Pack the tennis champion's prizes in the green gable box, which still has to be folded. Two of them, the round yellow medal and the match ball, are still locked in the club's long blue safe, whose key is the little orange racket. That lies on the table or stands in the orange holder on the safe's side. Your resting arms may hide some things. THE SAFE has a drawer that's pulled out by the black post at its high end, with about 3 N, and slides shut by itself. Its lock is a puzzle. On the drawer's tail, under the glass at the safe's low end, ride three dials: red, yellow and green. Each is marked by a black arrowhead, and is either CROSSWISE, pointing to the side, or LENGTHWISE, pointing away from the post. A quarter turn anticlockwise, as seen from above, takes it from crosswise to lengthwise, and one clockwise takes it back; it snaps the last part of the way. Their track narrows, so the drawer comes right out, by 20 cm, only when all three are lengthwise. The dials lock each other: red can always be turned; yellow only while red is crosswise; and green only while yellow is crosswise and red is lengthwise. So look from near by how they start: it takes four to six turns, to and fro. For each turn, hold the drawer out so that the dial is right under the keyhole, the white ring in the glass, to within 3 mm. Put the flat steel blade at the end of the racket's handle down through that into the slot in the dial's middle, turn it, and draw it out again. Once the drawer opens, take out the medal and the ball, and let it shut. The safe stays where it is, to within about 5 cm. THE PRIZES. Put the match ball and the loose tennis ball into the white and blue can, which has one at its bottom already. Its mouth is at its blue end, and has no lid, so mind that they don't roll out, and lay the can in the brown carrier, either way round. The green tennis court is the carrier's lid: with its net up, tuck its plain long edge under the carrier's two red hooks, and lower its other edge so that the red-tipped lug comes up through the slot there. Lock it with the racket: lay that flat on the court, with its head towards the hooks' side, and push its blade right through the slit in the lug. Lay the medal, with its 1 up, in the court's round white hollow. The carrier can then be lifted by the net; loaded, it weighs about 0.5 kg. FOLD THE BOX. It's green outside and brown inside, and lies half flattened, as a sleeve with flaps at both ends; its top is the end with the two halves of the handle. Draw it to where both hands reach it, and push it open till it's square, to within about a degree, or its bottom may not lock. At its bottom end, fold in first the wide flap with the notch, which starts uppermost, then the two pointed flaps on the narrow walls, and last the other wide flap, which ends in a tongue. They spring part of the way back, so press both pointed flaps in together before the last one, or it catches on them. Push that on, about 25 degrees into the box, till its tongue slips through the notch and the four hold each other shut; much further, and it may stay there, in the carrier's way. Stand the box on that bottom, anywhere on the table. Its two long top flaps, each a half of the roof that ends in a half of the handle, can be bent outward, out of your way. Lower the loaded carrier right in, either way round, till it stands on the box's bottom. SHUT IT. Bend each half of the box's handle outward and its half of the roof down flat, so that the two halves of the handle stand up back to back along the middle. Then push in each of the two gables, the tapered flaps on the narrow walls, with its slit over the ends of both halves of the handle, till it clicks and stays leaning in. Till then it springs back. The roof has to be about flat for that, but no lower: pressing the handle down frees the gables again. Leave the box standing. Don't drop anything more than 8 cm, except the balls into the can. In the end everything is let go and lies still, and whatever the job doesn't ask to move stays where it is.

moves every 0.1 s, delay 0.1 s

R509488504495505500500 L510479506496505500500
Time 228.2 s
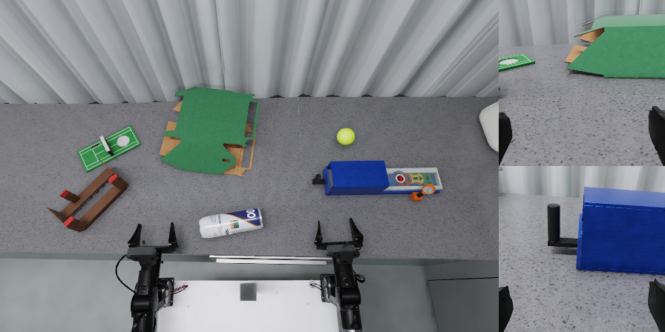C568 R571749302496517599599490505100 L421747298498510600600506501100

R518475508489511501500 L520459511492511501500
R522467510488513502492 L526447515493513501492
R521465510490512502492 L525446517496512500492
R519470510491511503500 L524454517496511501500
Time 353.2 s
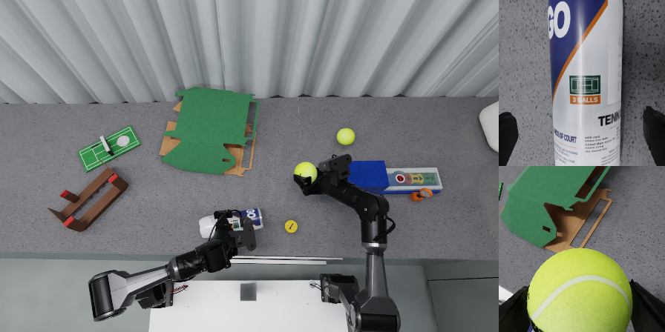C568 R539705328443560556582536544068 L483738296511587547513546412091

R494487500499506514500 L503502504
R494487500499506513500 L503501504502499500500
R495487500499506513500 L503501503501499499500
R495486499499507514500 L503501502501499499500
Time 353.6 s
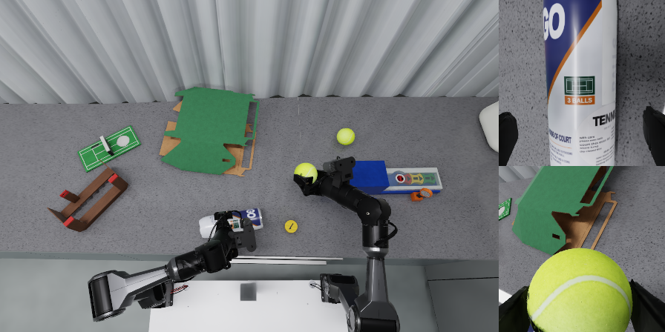C568 R539703327441556558581546538068 L483739295512588546514544411091

R495485499499507515500 L503501503501499499500
R495488501500505512500 L503502505
R496490504501503509500 L503502507
R497492505501502507500 L502502508503499501500
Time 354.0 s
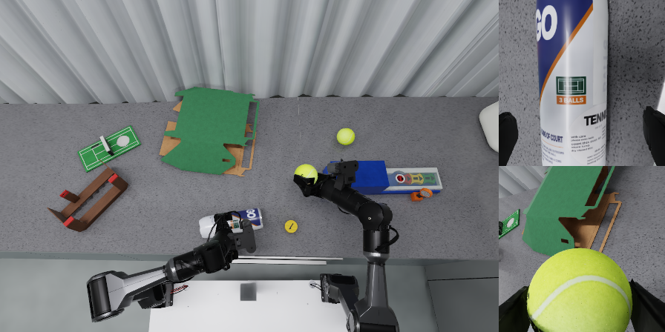C568 R538701325440553559578553533068 L483739293514589543515541410091

R497492505501502507500 L502502508503499501500
R496493505502502506500 L502502508504499501500
R496493505502502506500 L502501509504499501500
R496493505501502506500 L502501509504499501500
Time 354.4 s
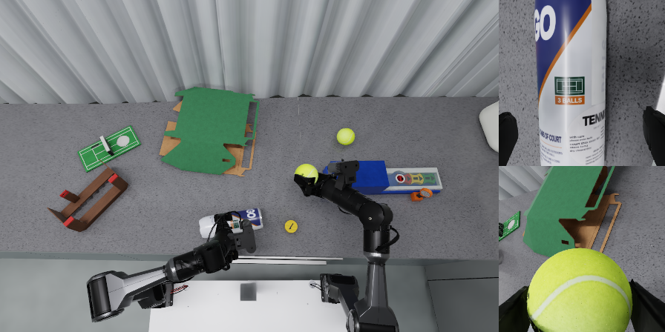C568 R539701325440553560578553532068 L484739293514589543515541410091

R496492505501502506500 L502501509504499501500
R495492505502501506500 L502502509504499501500
R495492505502501506500 L502501509504499501500
R496493505502501505500 L502501509504499501500
R496493505502501505500 L502502509504499501500
R495492505502501505500 L502501509504499501500
R493489507503501508490 L500513518504496506500
R491485509504502511490 L499524527505494512500
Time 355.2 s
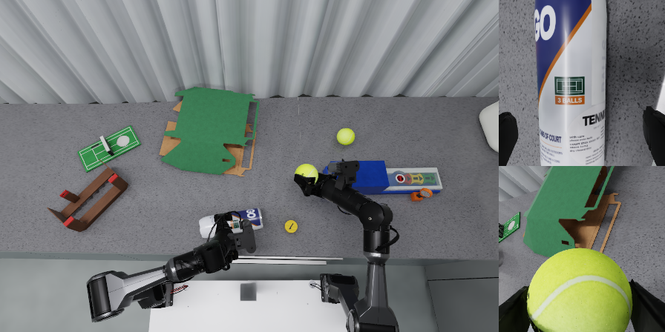C568 R539701325440553560578554531068 L484739293514589543515541410091

R492486509504502510490 L497532529504493515500
R493489508503502509490 L495535528503493515500
R494492506502501507490 L494530525503494513500
R495493505502501506490 L494527522503495512500
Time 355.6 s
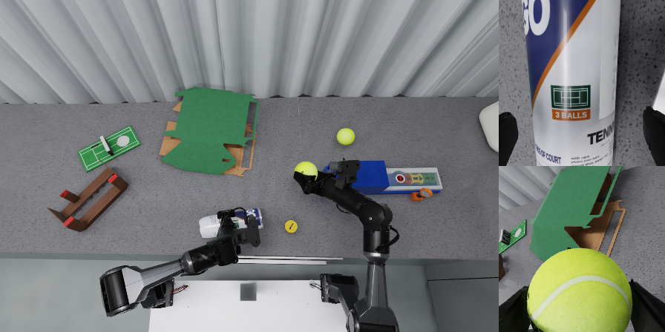C568 R538699326438549561576557531067 L483748297500591542515542410091

R495493505502501506490 L495523520503497508500
R495493505502501506490 L496521519504498505500
R495493505502501506490 L496514517504499504500
R495492505502501506490 L497509514505499503500
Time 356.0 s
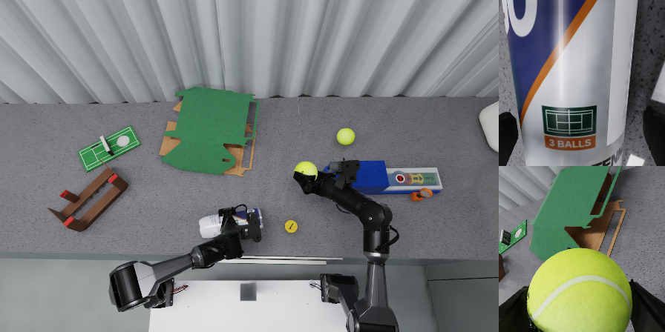C568 R538699326438549561576557531067 L482754300493591541515541410091

R495492505502501506490 L497505512505499503460
R496494504501501505490 L497504511504500503460
R496496503501500504490 L497504511504500503460
R496496503501500504490 L497504510504500504460
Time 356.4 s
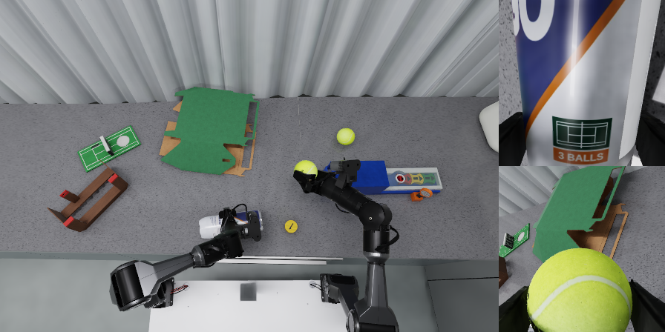C568 R538698327438547562575558531067 L482755301493591541515542410074

R496496503501500504490 L497504510504500503460
R496496503501500503490 L497504510504500503460
R497496503501500503490 L502490513506500500490
R497496503501500503490 L506476516508501497490
R497496503501500503490 L509463519510502494490
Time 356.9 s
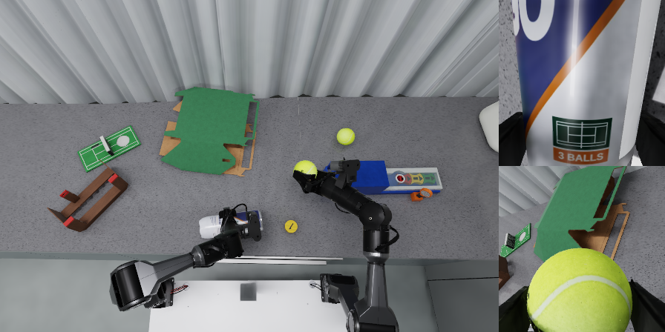C568 R537698327437547562575558531067 L483754301494591542515542410074

R497496503501500503490 L506467518509501495490
R497496503501500503490 L505472521510496495490
R496496503501500503490 L505477524510490495490
R496496503501500503490 L509479526512489489490
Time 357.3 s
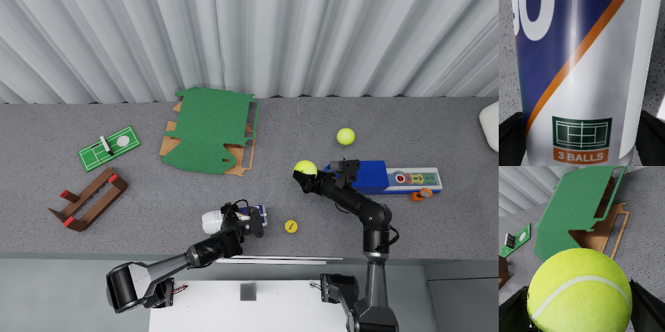C568 R537698327437547562575558531067 L486745304502589546519545413074

R497496503501500503490 L512481527513489485490
R497496503501500503490 L514483526514491482490
R497496503501500503490 L516481525514493480490
R497496503501500503490 L517479523513494478490
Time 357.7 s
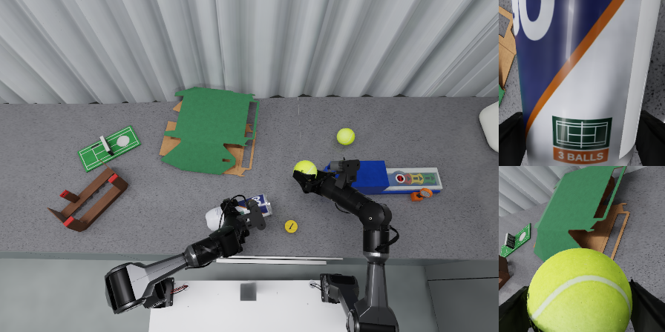C568 R537698327437547562575558531067 L489741308509584554537547420074

R497496503501500503490 L518478521512495478490
R497497503 L519477518511496477490
R498498503 L520476516511497476490
R499500502 L521476514510499476490
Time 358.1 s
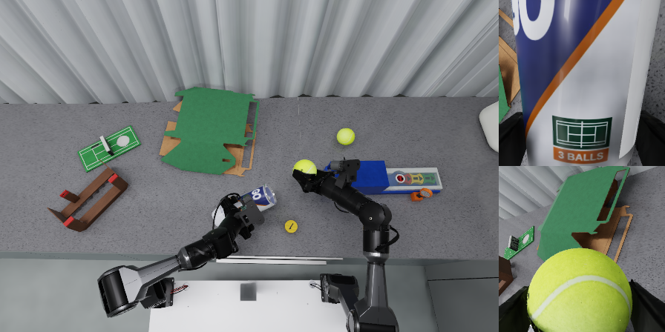C568 R537697327437545563574559532067 L493737312523576561553542427074

L522475511509500475490
R487498502500501500490 L522474508507501475490
R474495504 L523474505506502475490
R480495504 L518479504505502482490
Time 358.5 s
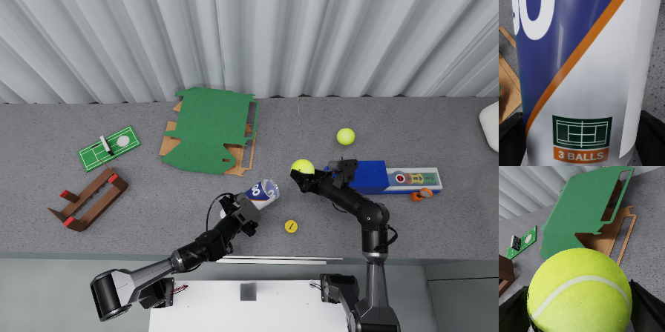C568 R534697327436545562573560533067 L497733313538566565566530431074

R482494504501503499490 L515482502504502484490
R483495504501503498490 L512483501503502485490
R481494503502502497490 L512484500502502485490
R491494504502503498490 L512485501503503489490
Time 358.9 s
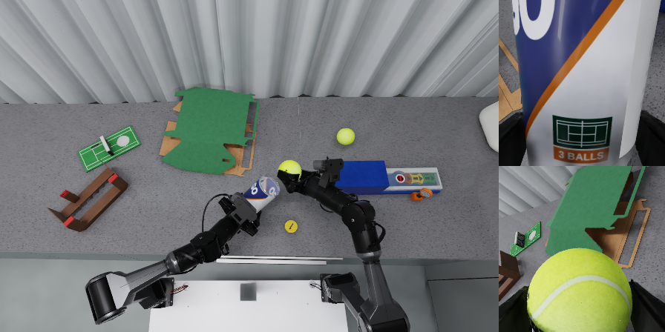C568 R525697326436547561573560532067 L499731313547560565571518432074

R494494505503503498490 L510488502504503493490
R495493505503503498490 L508490502504503496490
R494492505503503498490 L507491503504502497490
R495492505503503498490 L507490503504503498490
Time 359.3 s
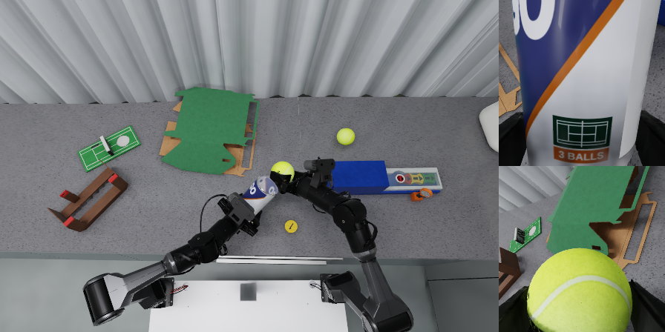C568 R521698325436549559574560530067 L499731312549558565573514433074

R496491506504503498490 L506491503504502498490
R497491506505503498490 L506492503504502498490
R497490506505503498490 L505492503504502498490
R499489507505503498490 L505492503504502498490
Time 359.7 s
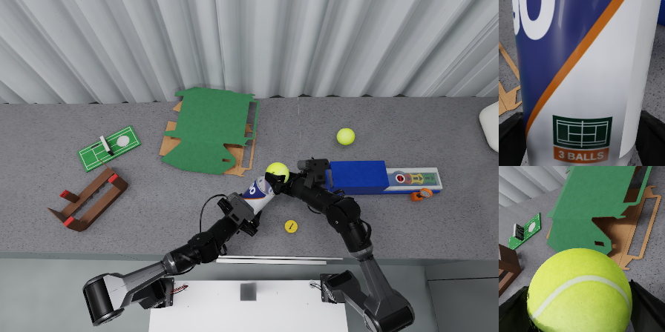C568 R517699325437551558575559529067 L499731312549558565573514433074

R502489507505503499490 L506492503504502499490
R504489507506503499490 L506492503504502499490
R505490506506503499490 L507492503504502498490
R506489507506503499490 L508491503505503498490
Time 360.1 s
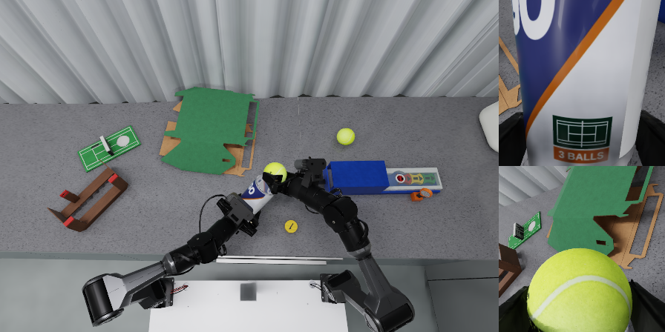C568 R516699325437552558575560529067 L498731312548559565573514434074

R506490507506503499490 L508491503504503498490
R506489507507503498490 L508491503504503498490
R506489507506503498490 L508491503505503498490
R506489507506503499490 L508490503505503498490
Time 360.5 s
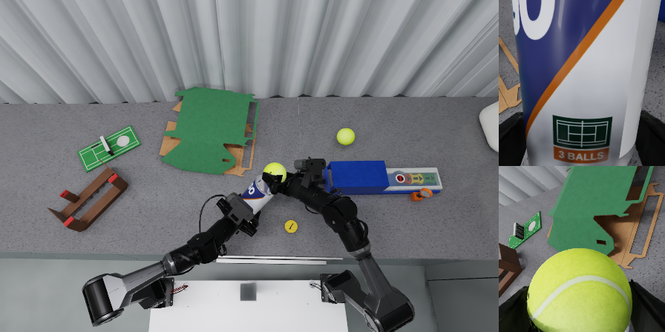C568 R516699325437552558575559529067 L498731312548559565573514434074

R506489507506502499490 L508490503505503498490
R506490506506502499490 L508491504505503498490
R506490506506502499490 L508491504505503498490
R506490506506503499490 L508491503505503498490
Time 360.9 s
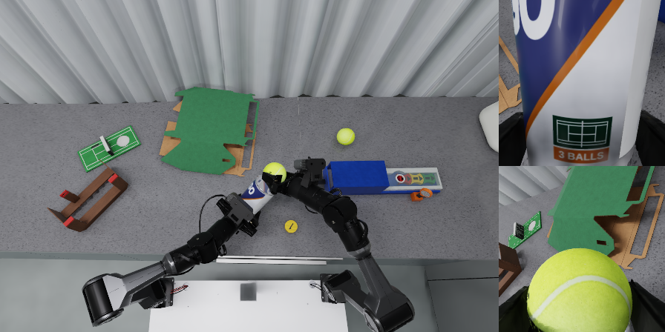C568 R515698325437552558575559529067 L498731312548559565574514434074

R506490506506503499490 L508491503505503498490
R506490506506503499490 L508491503505503498490
R506490507506503499490 L508491503505503498490
R506490507506503499490 L508491503505503498490
R507490507506503499490 L508491504505503498490
R506490506506503499490 L508490504505503498490
R506490506506503499490 L508491503505503498490
R506490506506503499490 L508491503505503498490
R507490507506503499490 L508491503504503498490
R507490507506503499490 L508490503504503498490
R506490506506503499490 L508491503505503498490
R506490506506503499490 L509490503505503498490
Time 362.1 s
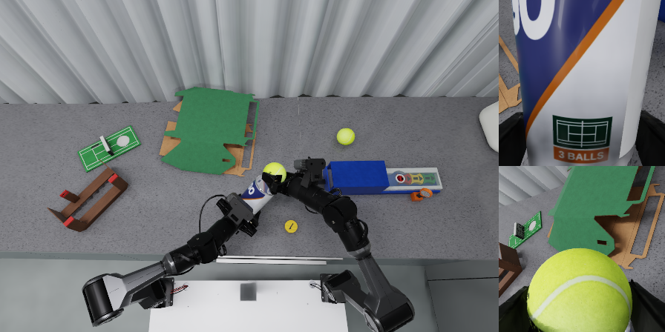C568 R515698325437552558575559529067 L498731312548559565574514434074

R506490506506503499490 L509490503505503498490
R506490507506503499490 L508490504505503498490
R507490507506503499490 L508490504505503498490
R506491505505502499490 L508490504505503498490
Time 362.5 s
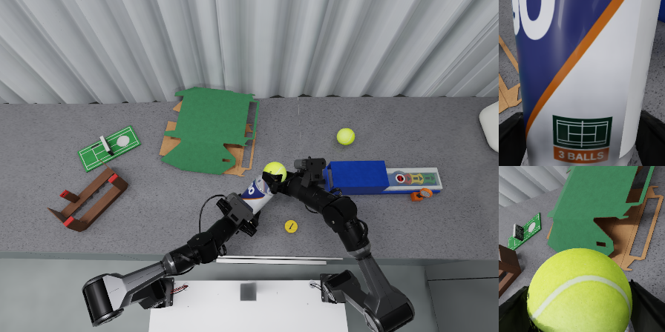C568 R516698325437551558575559529067 L498731312548559565574514434074

R505492504505502499490 L508490503505503498490
R505492504505502499490 L509490503505503498490
R505492504505502499490 L508491502504503498490
R505492504505502499490 L508492502503503497490
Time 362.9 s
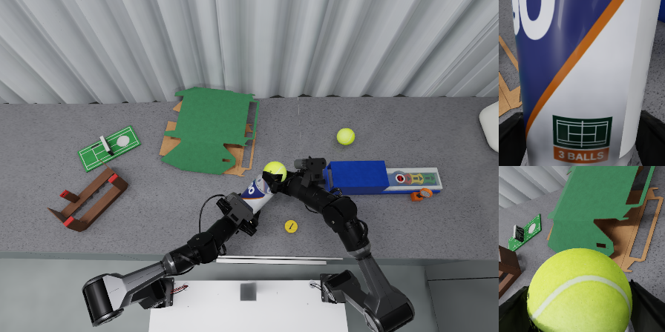C568 R516698326437551559575559529067 L498731312548558566573515434074

R505492504504502499490 L508492502503503497490
R504492503504502499490 L509492502503503498490
R504492503504502499490 L508492502503503498490
R505492503504502499490 L508492502503503498490
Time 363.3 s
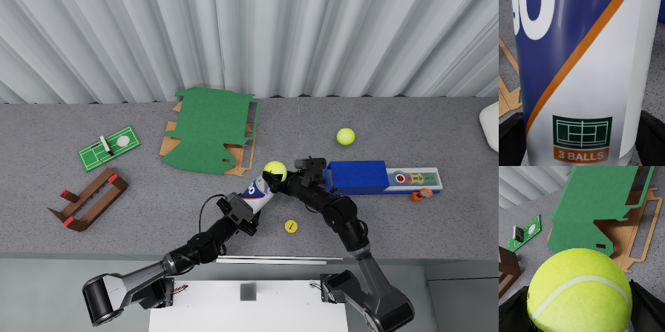C568 R516698326437551559575559529067 L498730312548558566573515433074

R505492504504501499490 L508492502503502498490
R504492503505501499490 L508492502503502497490
R501496504506501499506 L508492502503502497490
R498500505507501500500 L507492502503502498490
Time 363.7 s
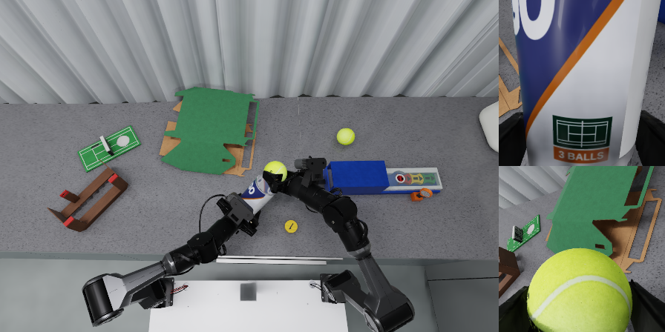C568 R516698326438551559576559529067 L498731312548558566573514433074

R495505503506500500500 L507492502503502498490
R493509500505499500500 L507492502503503498490
R493509497505498500500 L507492502503502498490
R494508496505498500500 L508492502504503498490
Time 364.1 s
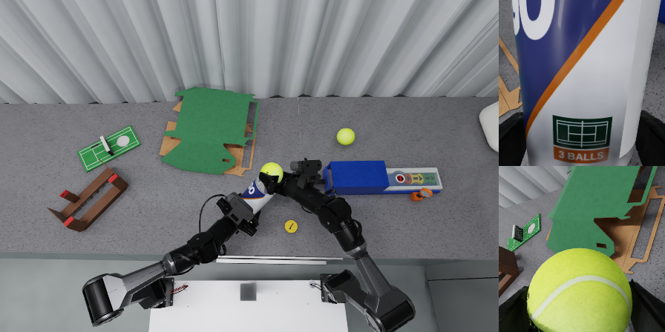C568 R513702326437550559575559531068 L498731312548558566573515433074

R497501497505499500500 L508492502503502498490
R500496498505500500500 L508492502503502498490
R501495499504500500525 L508491502504503498490
R502494500504500499525 L508491502504503498490
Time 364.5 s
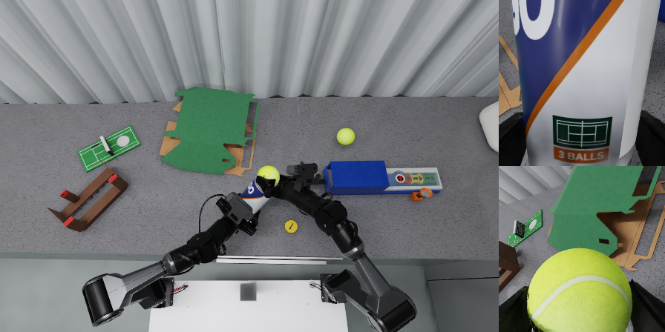C568 R511705325435549558574559533072 L498731313548558566574514434074

R503494500504500499515 L508491502504503498490
R503494500504501499500 L508491502504503498490
R503494500504501499500 L508491502504503498490
R503494501503501500500 L509491502504503498490
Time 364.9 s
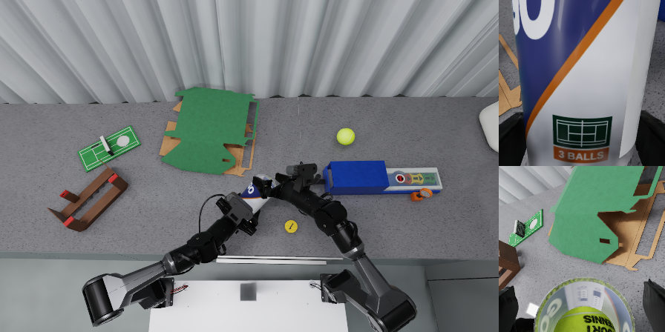C568 R511705325435549558574559533092 L498731313548558566574515434074

R504494501504501499500 L508492501503503498490
R513487497503501499500 L506494501502502498490
R521479492503501499500 L505496501
R528473488 L505496501
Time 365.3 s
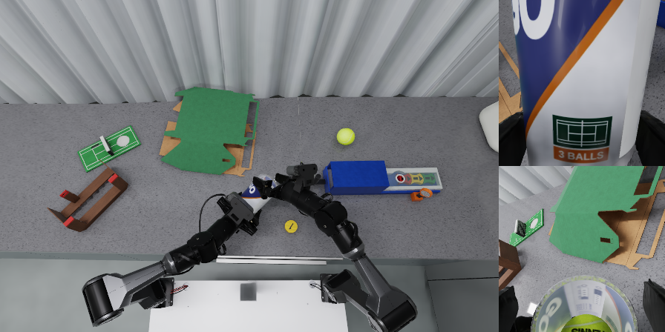C568 R512704324435549558574559533092 L499730313549557566573515433074

R530470485502500499500 L504496501
R527483502502502496500 L504496501
R524497520502504494500 L504497501
R522508533503506492500 L504496501
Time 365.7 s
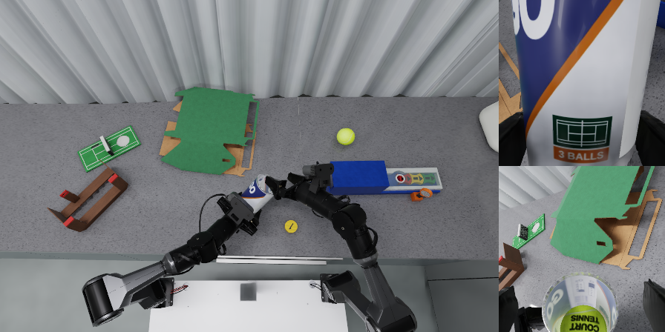C568 R521697323436548560574558532092 L499730313549556566573515433074

R516510527501505494500 L504496501
R517510528501505494500 L504496501
R522509532503506493500 L504496501
R526510537503507492500 L504496501
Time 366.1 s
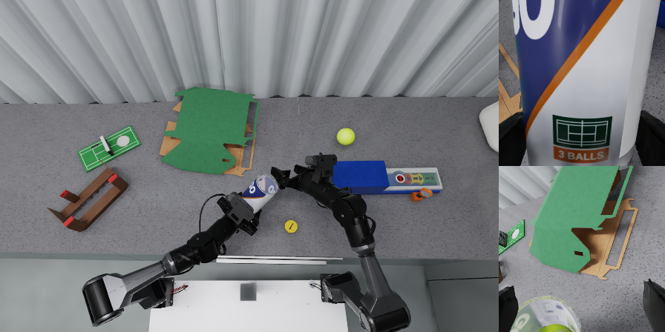C568 R525701331442553562579554528092 L499729313549556566573515433074

R521507528503505494500 L504497500
R523507526503505494500 L503499500
R526507528503506493500
R529509532503507493500
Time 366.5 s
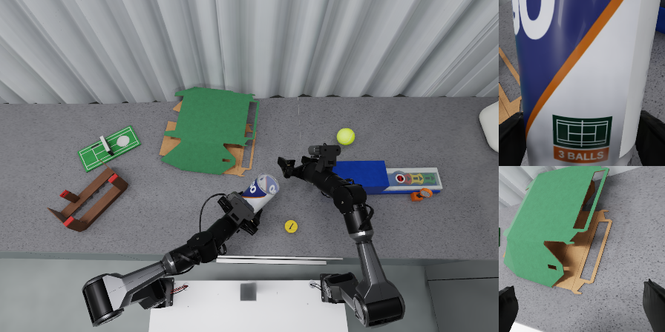C568 R532706341449556565584548524092 L500728313550555567572516433074

R523506524503505494500
R526506522502505493500
R530507523502505493500
R535509527502506492500
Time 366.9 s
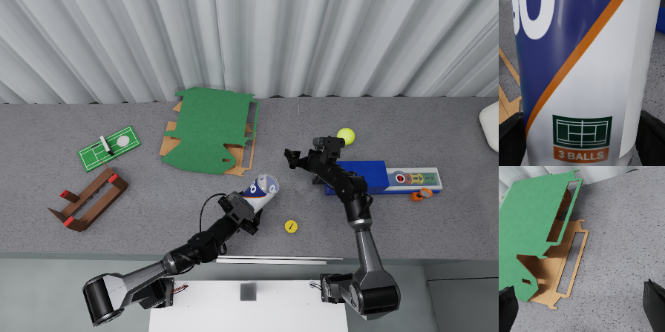C568 R538711349455559567587544519092 L500729313550555567572515433074

R527506520502505493500
R527506518502504493500
R532507519502504492500
R538509522502505491500
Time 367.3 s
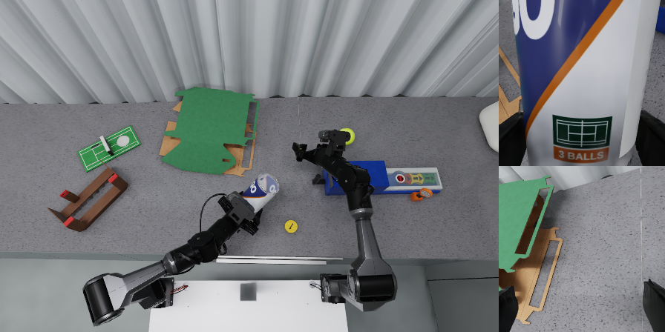C568 R546716357462562569591540515092 L500729313550555567572515433074

R530505516502504493500
R530505514502504493500
R533506514502504493500
R539508516502505492500
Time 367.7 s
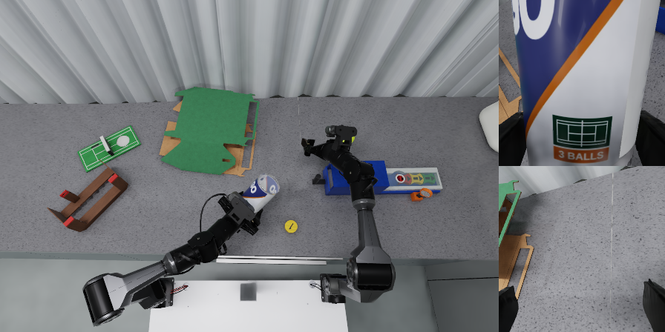C568 R555722363468565569593535510092 L500729313550555566572515433074

R531504511502504493500
R531503510502504493500
R534504510501504493500
R540507512501504492500
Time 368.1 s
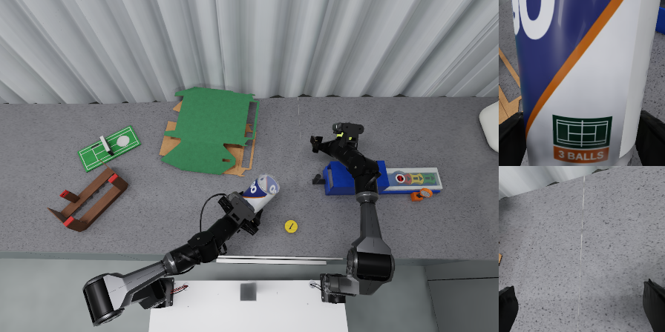C568 R564728369474567570595531506092 L500729313550555566572515433074

R532503508501503493500
R529504505501503493500
R529504504501503494500
R533506505500503494500
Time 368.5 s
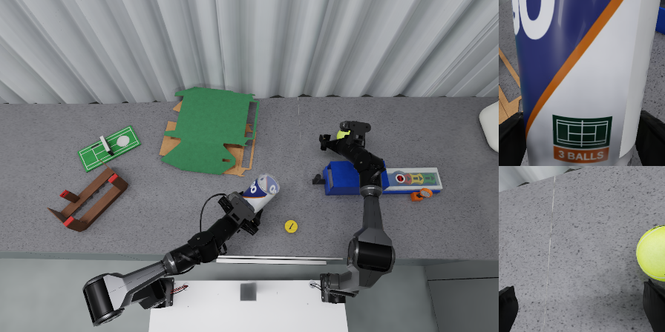C568 R574734373480570569596527501092 L500729313550555566572515433074

R535509505499504494500
R533507504500503494500
R529503502500503495500
R525500501501502495500
